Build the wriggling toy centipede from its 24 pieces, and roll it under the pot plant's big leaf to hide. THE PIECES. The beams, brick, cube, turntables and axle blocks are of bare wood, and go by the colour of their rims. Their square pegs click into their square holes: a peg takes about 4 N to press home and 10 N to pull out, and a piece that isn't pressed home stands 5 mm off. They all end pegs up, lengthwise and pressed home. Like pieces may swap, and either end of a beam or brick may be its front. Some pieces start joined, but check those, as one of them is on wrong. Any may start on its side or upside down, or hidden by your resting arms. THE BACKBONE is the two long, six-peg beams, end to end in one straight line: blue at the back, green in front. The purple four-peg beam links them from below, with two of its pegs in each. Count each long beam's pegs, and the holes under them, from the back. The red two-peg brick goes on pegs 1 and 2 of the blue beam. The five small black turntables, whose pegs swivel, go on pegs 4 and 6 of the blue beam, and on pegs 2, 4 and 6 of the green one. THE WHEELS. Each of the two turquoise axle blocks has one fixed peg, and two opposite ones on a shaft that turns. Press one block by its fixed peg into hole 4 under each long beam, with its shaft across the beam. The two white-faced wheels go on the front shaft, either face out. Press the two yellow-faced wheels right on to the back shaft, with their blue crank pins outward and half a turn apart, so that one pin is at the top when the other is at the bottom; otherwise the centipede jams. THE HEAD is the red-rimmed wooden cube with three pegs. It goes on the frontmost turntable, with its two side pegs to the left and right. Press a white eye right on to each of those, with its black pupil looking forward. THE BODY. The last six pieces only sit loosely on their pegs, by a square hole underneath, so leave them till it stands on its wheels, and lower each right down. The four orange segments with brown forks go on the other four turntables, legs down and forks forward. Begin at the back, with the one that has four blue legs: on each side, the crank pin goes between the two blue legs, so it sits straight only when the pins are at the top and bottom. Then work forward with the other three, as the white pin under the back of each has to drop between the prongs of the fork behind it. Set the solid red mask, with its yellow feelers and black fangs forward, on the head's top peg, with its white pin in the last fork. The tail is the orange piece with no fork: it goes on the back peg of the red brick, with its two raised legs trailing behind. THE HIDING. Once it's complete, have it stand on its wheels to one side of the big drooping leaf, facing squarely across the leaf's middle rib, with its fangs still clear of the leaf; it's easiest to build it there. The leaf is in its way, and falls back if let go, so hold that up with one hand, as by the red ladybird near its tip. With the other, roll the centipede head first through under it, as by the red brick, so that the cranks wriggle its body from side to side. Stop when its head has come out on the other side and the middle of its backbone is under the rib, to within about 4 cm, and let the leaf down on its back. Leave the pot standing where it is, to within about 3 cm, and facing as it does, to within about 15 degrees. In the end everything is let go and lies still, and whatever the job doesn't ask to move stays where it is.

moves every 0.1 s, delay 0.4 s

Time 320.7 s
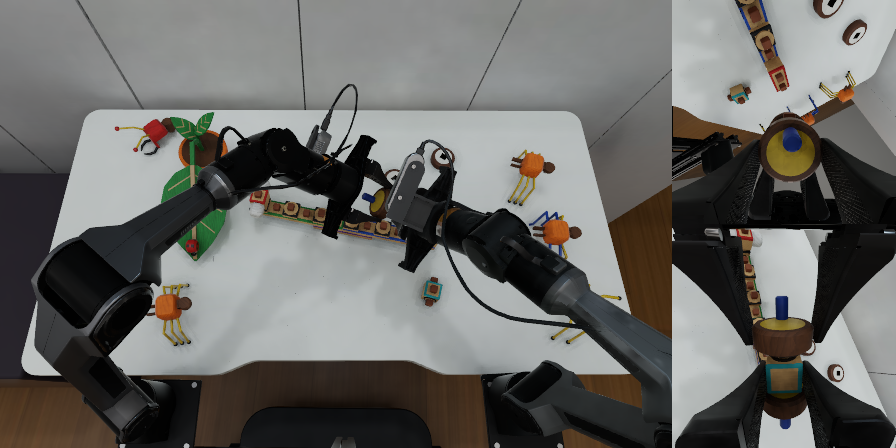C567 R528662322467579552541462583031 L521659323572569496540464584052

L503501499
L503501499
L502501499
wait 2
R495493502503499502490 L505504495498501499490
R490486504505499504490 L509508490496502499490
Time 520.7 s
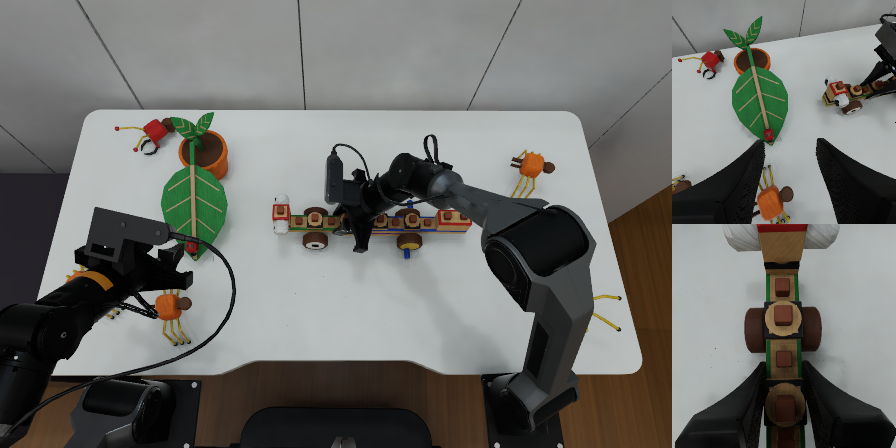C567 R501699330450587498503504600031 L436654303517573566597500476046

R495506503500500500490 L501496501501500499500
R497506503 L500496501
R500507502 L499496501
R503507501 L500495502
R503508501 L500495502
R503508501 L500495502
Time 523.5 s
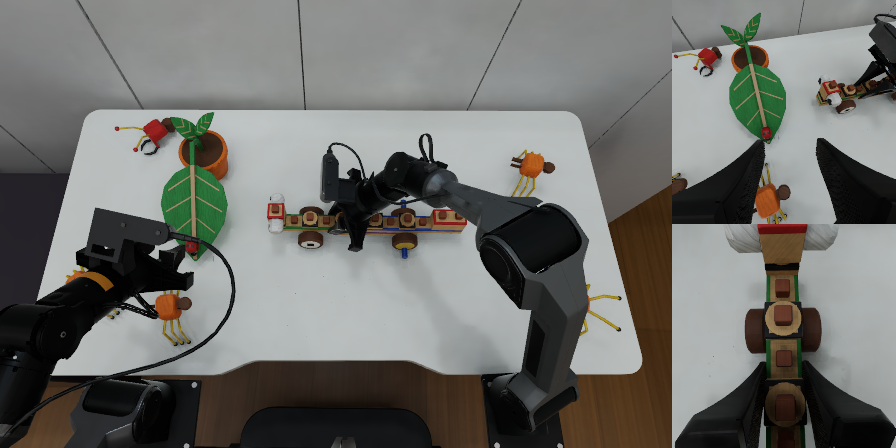C567 R499699331449586498503504600031 L436654302518574565597498476046

R502502500 L499495502
R502502500 L499495502
R502502500 L499495502
R502502500500501499516 L500496501501500501500
R501502500500501499516 L501496500500500500500
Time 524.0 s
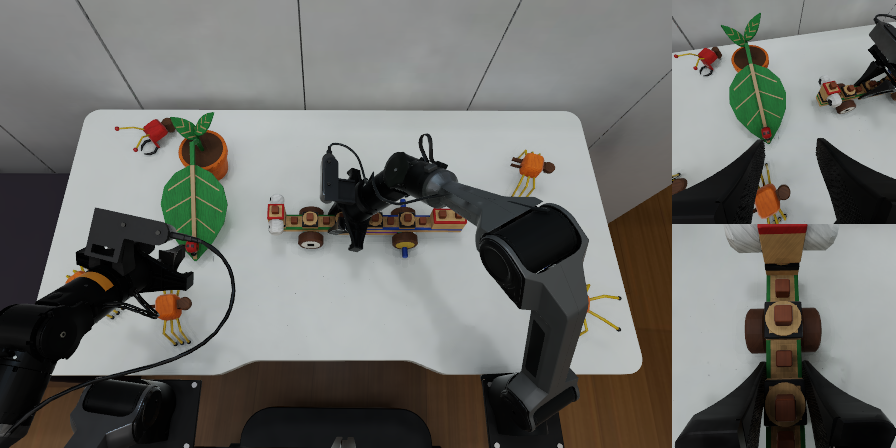C567 R499699331449586498502504600031 L436654302518574565597498476046

R501502500500501499514 L501496500
L500495502
R500499497 L500494503503501501500
R500499497 L499493504503501501500
R501499497 L499494504503501501500
R500499497 L499494504503501501500
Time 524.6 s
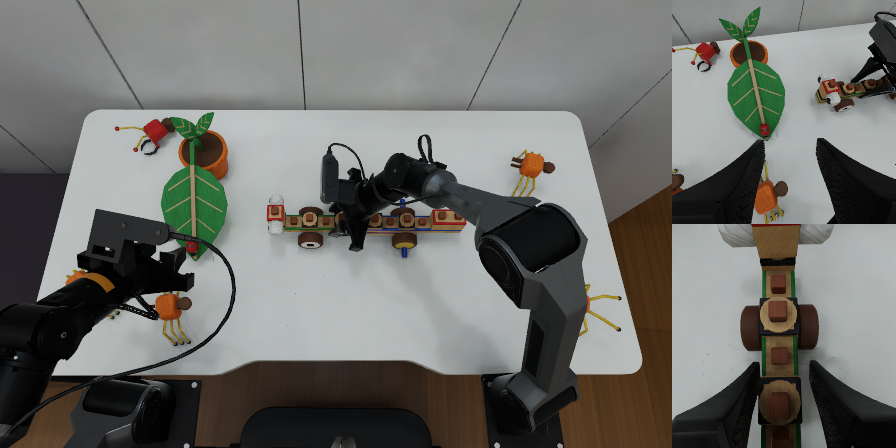C567 R499700332450586500503502600046 L437655301518575563597496477046

R500499497 L500494503503501501500
R500498498 L500494503503501501500
R500498498 L500494503503501501500
R500498497 L499494504503501501500
R500498497 L499494504503501501500
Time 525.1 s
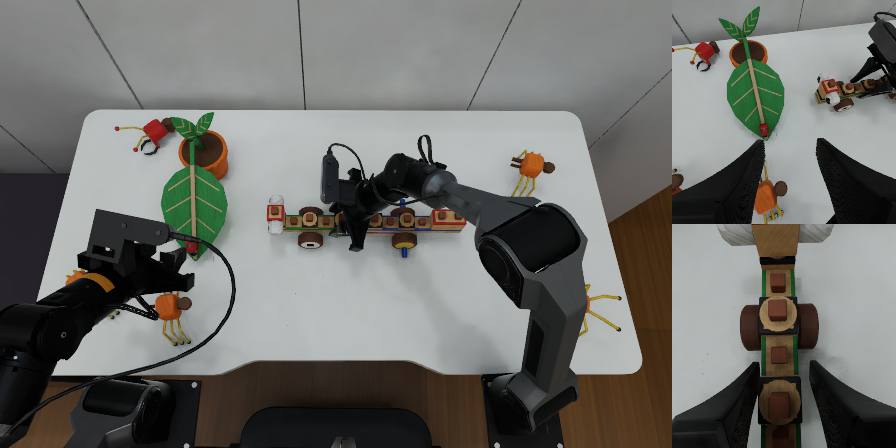C567 R500700332450587500503502600046 L437655302518575563597496477046

R500498497 L499494503503501501500
R500498498 L500494503503501501500
R500498497 L500494503503501501500
R500498498 L500494503503501501500
R500498498 L499494504503501501500
R500498498 L499494504503501501500
R500498498 L499494503503501501500
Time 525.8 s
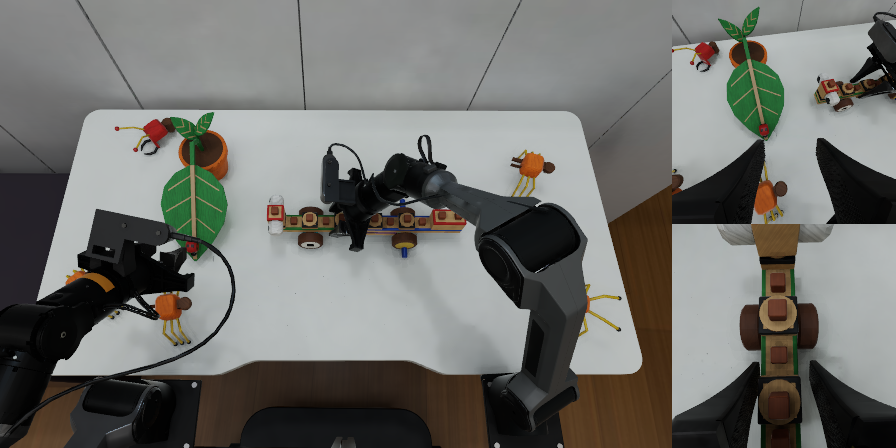C567 R500700332450587500503502600046 L437655302518575563597496476046

R500498498 L500494503503501501500
R500498498 L500494503503501501500
R500498498 L500494503503501501500
R500498498 L499494504503500501500
R500498499 L499494503503500501500
L499494503503500501500
L499494504503501502500
L499494504503501502500
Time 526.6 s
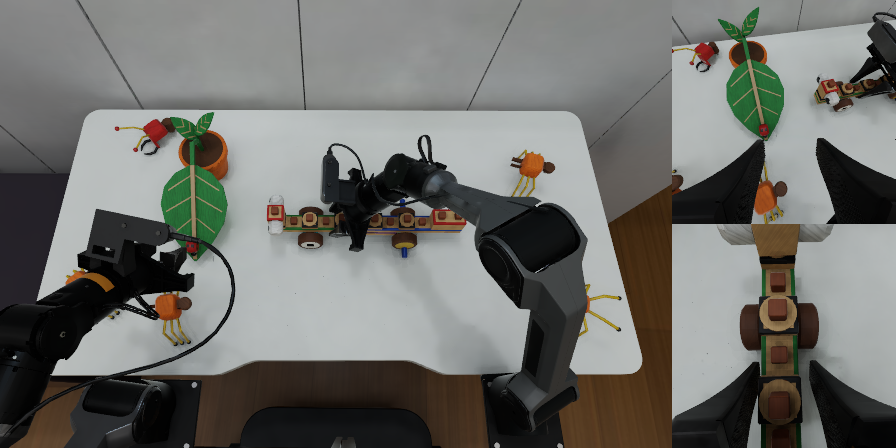C567 R500700332450587499503502600046 L437655302519575563597496476046

R508485499500500501531 L499494504503501502500
R516471499500500501531 L499494504503501502500
R526461501500500500517 L499494504503501501500
R533457505501500499500 L499494504503501501500
R538465508502500497500 L499494504503501502500
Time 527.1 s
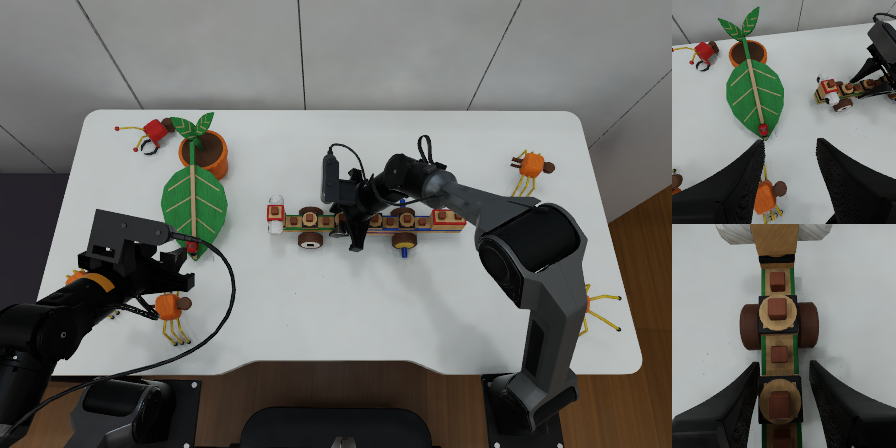C567 R500700331450587499503503600059 L437655301519575563597496477046

R539471510503500496500 L499494503503501501500
R539474512504501496500 L499494504503501501500
R527481510503501497500 L499494504503501501500
R528484509503501497500 L499494503503501501500
R532484510503501496500 L499494503503501501500
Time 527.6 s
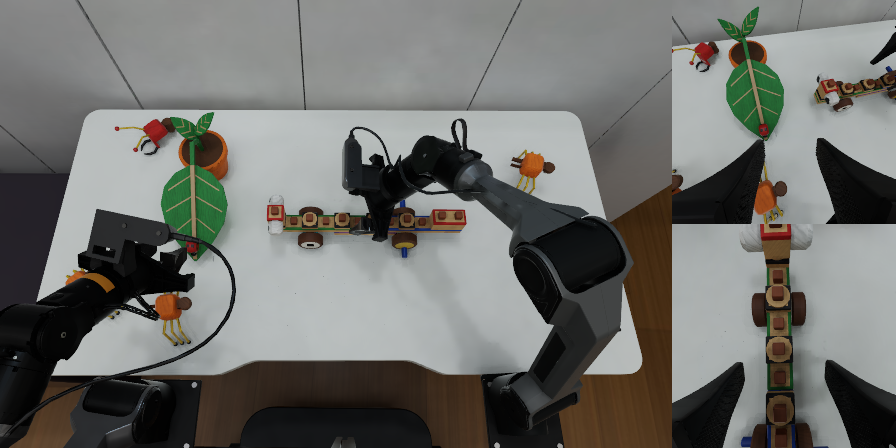C567 R512686333452588500503502600076 L437655301519575563597496476046

R540483511504501495500 L500494503
R530486509504500496500 L500494503
R530488507504500496500 L500494503
R534488506503500495500 L499494503
R541487507503500494500 L499494503
